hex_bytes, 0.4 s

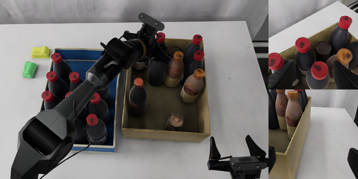R 290 699 190, -4 26 97, 100 -2 5, 100. L 76 618 480, 47 63 62, 79 1 -61, 54. Camera 865, 1 89 46, 100 -1 0

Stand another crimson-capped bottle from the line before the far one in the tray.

80080080080080080000080A82081B7EF7F47F8747
